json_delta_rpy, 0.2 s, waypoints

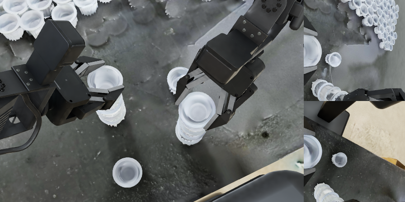R 276 -111 218, -23 58 -78, 93 37 1, 54. L 390 -1 209, 16 -73 -66, -98 -22 0, 50. Camera 162 21 753, 28 -13 -95, -42 -91 0

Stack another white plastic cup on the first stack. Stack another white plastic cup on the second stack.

{"right": {"position": {"x": -0.6, "y": -1.1, "z": -3.5}, "rotation": {"roll": 2.0, "pitch": 1.1, "yaw": 0.0}, "grip": 0.40}, "left": {"position": {"x": -1.1, "y": 2.2, "z": -4.8}, "rotation": {"roll": -2.0, "pitch": -0.4, "yaw": 0.0}, "grip": 0.42}}
